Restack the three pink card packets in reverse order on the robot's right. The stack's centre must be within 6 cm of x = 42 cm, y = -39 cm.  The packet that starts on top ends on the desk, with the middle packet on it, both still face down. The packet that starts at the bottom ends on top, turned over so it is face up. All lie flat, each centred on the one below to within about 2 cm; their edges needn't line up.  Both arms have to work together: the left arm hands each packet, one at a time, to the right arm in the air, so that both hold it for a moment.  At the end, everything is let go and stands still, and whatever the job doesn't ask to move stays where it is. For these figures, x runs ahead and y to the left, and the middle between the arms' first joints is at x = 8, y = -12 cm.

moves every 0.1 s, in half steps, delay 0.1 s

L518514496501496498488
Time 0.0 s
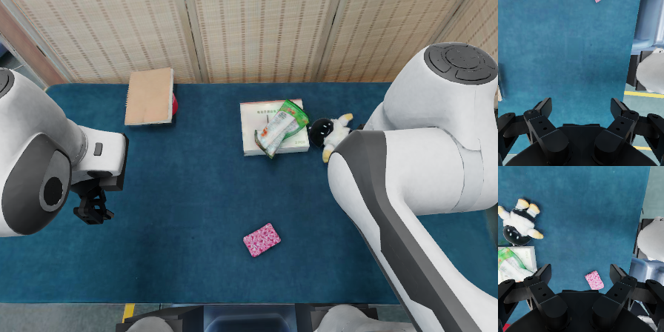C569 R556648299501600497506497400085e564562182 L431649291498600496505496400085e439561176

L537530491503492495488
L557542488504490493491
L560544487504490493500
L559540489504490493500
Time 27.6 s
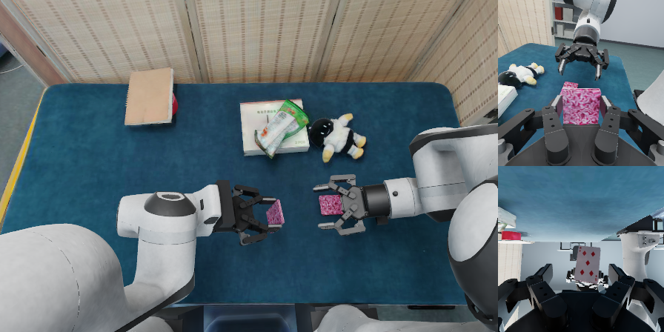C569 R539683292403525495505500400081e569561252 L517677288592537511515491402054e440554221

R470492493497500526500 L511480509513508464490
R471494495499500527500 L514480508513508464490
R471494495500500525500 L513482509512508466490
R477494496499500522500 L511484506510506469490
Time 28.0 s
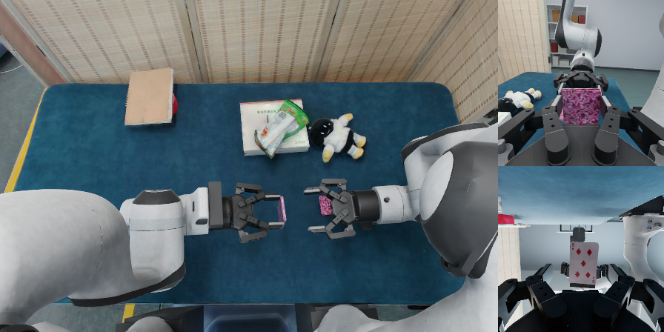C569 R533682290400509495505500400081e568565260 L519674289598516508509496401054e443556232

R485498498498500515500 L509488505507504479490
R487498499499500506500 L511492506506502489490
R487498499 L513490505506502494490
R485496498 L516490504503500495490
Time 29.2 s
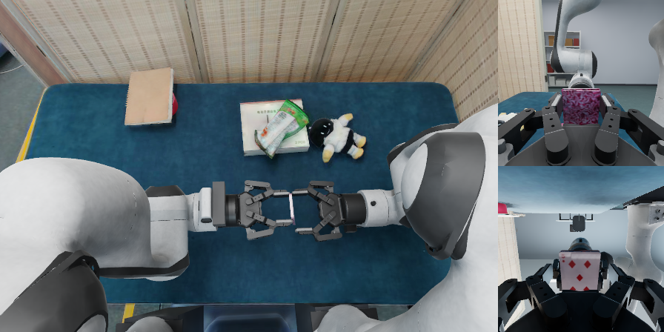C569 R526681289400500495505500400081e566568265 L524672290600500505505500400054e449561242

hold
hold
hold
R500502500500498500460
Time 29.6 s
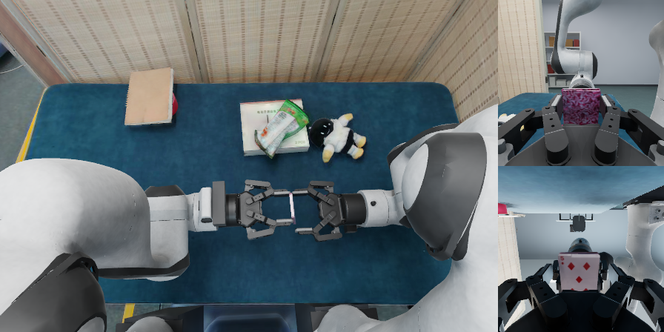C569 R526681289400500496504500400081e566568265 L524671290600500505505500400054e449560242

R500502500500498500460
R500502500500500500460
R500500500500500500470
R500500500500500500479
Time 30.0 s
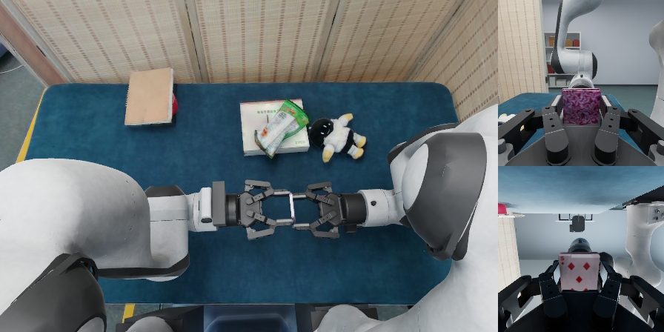C569 R526681289400500495505500400056e566568265 L524671290600500505505500400054e449560242

R498500499500500500485
R498500499500500500485
R498500499500500500485
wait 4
L501500503500500500520
R501500498 L498500504500500500520
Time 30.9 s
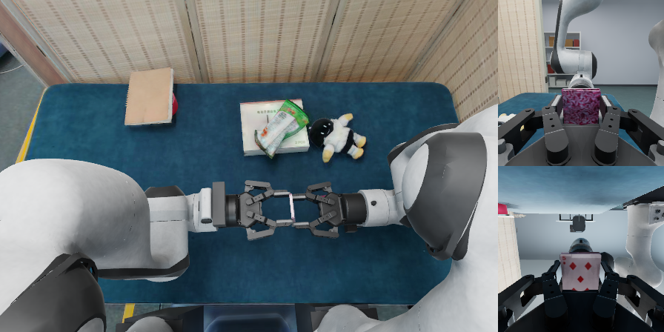C569 R526681290400500496504500400053e566568265 L524671290600500505505500400054e448560242

R520502502 L494500503500500500520
R542504507500500496490 L489502499500500500511
R553506511502500480490 L483502493
R546506512501500469490 L479500493
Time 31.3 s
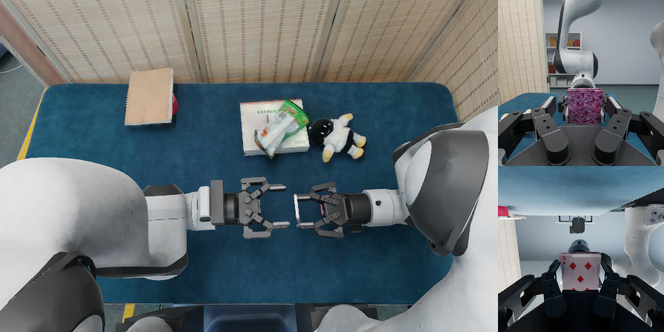C569 R533682290400505495505500400053e568566261 L522671291600500506506501400073e448560242

R537502511502500463490 L474498493
R535504510502500463490 L474498493
R542514512501502462490 L477498492
R541514513501502462490 L477498492
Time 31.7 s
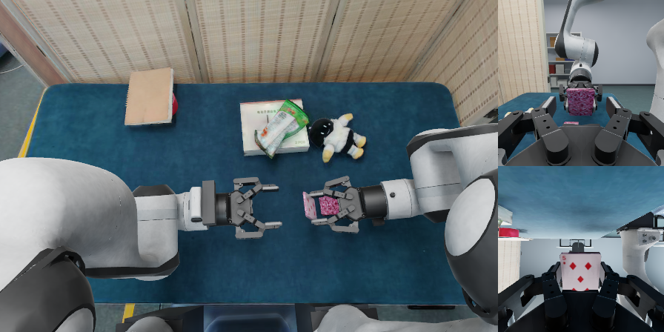C569 R541684292406533495505500400053e569559247 L517671291600500506506501400073e446560242

R541514513502500463490 L477496492
R542514514501500464490 L475496491
R542516514501502464490 L477496492
R540518515502502463490 L476496494
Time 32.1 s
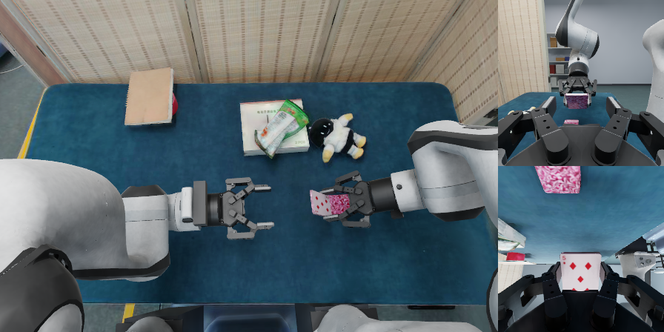C569 R548687295416554496505500400053e571556235 L513670290600500506506501400073e444559241

R537520516502500463490 L478494495
R537522516500500463490 L477494492
R537524516500502463490 L477494492
R535524515502502463490 L477494492
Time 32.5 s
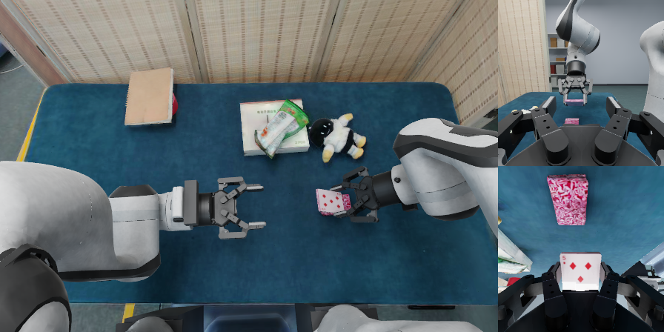C569 R557693299436577496505499400053e571554228 L508669290600500506506501400073e442559239

R532522513502502463490 L476494494
R532524513502502463490 L477494492
R530528512502500463490 L477494492
R526528510502500463490 L479494493
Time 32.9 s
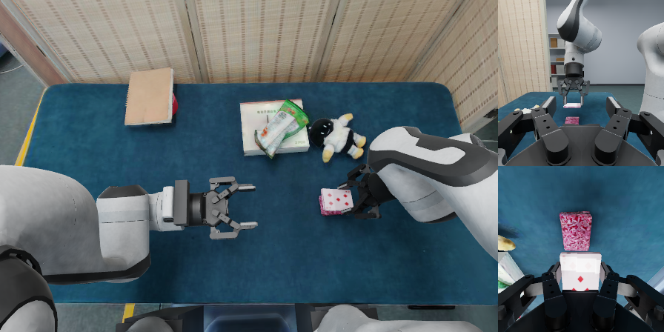C569 R563697301456590498505500400053e569554226 L504668290600500506506501400073e440558238

R522530510500502463490 L479494493
R519526511500502466490 L482496492
R514518508501502478490 L486496492
R511514504501502489490 L492498493
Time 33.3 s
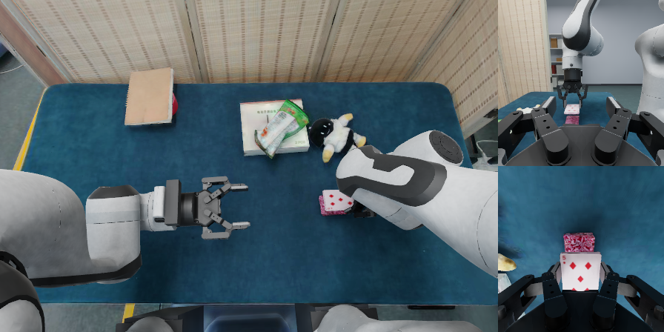C569 R567703303480598499506500400053e566554230 L500666290600500506506501400073e438557237

R510514503 L495498493
R509516505 L495500493
R504516505501502498490 L495500493
R503512506 L496500495
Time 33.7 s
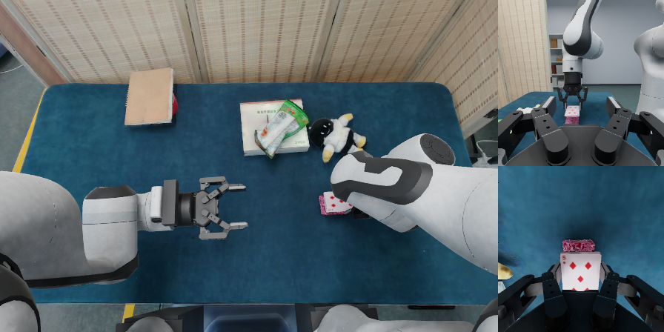C569 R568706303482598499505500400053e565555233 L499666290600500506506501400073e437557236

R504514505 L497500494
R504510505 L497500494
R503504506 L498500495
R502498505 L498500495
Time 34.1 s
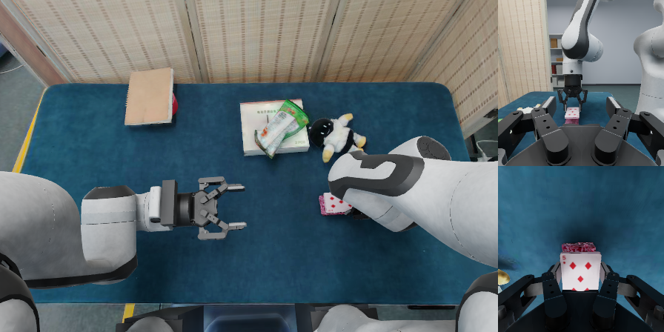C569 R568708303482598499505500400053e565555236 L499666289600500506506501400073e437557236

R500498504 L500500496
L500500496
hold
hold
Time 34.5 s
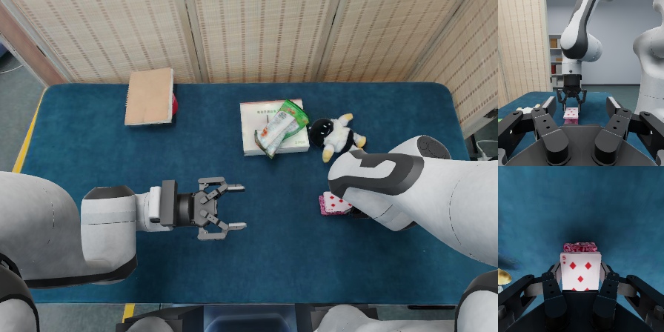C569 R568708303482598499505500400053e564555237 L499666289600500506506501400073e437557236

R500510500
R500520500
R502526501
R503522504
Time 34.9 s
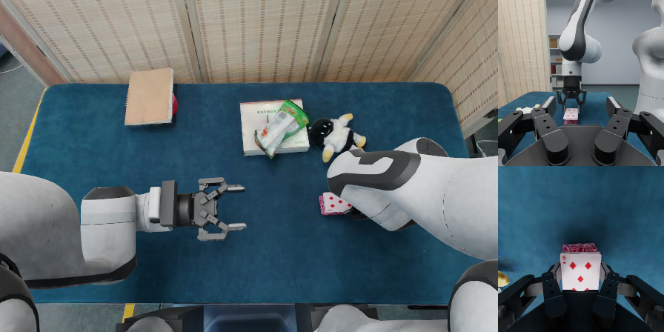C569 R568711303482598499505500400053e564556239 L499666289600499506506500400073e437557236

R500510504
R500510500
R500514500
R500518500
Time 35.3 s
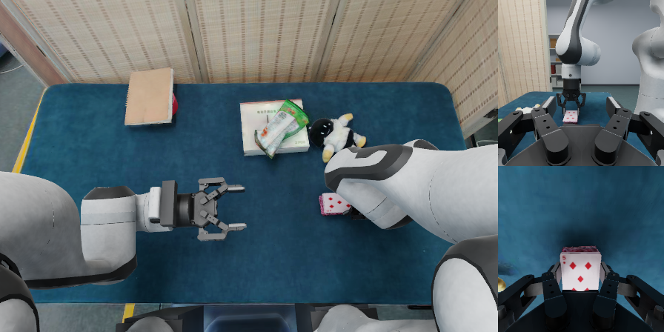C569 R568713303482598499504500400053e562557243 L499666289600499505505500400073e437557236

R501516503
R501508503
hold
hold
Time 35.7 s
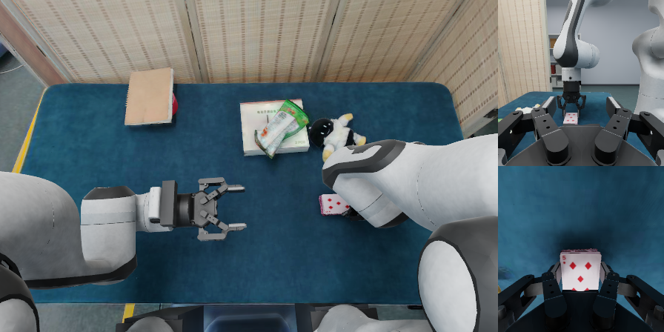C569 R568715303482598499505500400053e561558246 L499666289600499505505500400073e437557236

hold
R500500500501500498528
R500500500501500498528
R499500497498500499528
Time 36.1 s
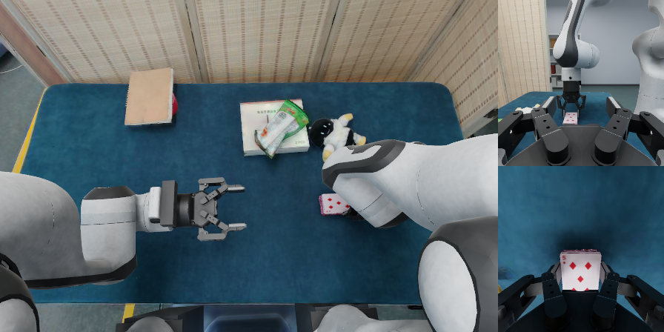C569 R568715303482598500505501400062e561558246 L499666289600499505505500400073e437557236

R501498498498500499519
R500476500500500500510
R500454500
R497418496
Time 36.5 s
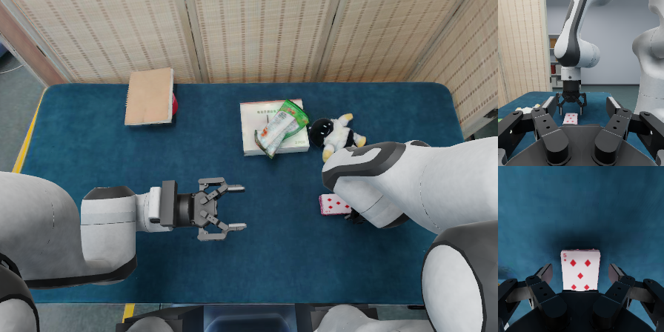C569 R569713304483598499505500400082e562557242 L499666289600499505505500400073e437557236

R498400495
R502410496
R503432495
R500476496
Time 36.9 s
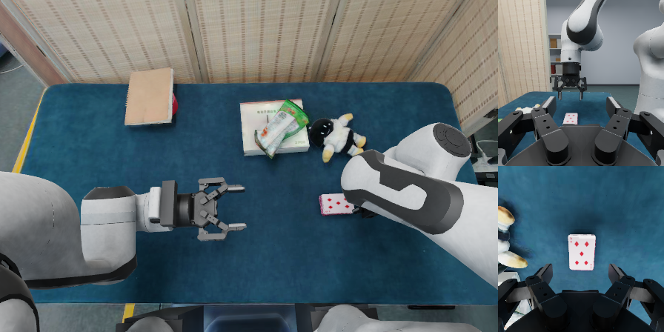C569 R569695304482598500504501400082e568554220 L499666289600499505505500400073e437557236

R499494497
R501504498
hold
hold
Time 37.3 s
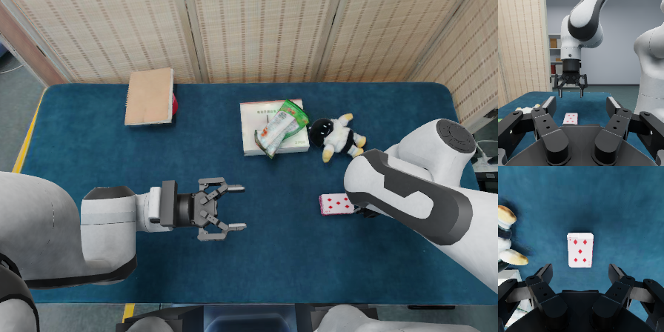C569 R568693303482598499505500400082e568554216 L499666289600499505505500400073e437557236

hold
hold
hold
hold
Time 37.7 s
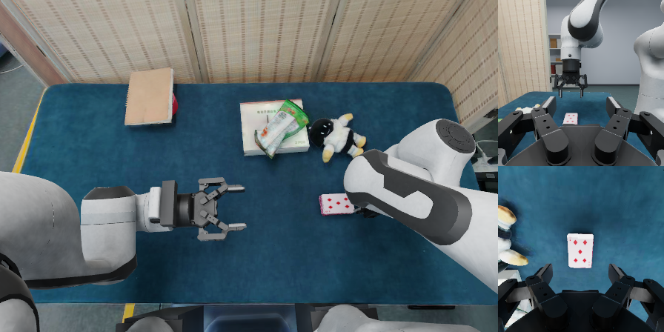C569 R569693303482598499505500400082e568554217 L499666289600499505505500400073e437557236

hold
hold
hold
hold
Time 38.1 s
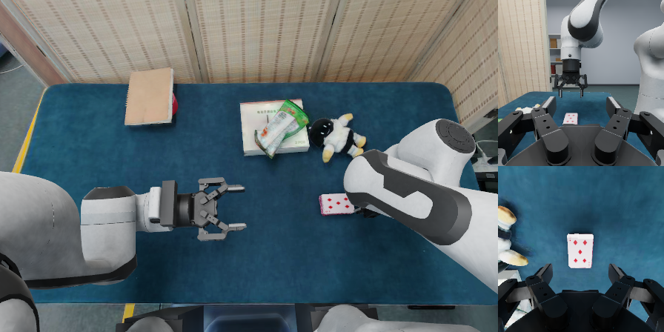C569 R569693303482598499505500400082e568554217 L499666289600499505505500400073e437557236

hold
hold
hold
hold
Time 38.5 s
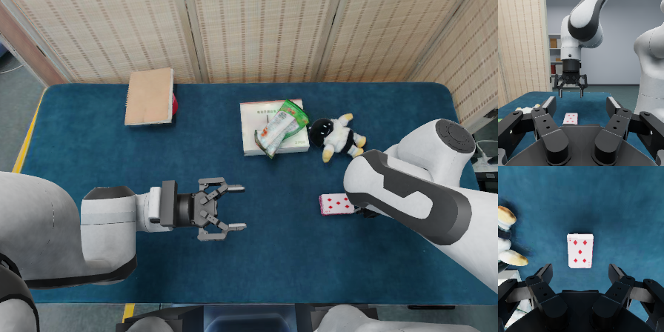C569 R569693303482598499505500400082e568554217 L499666289600499505505500400073e437557236

done
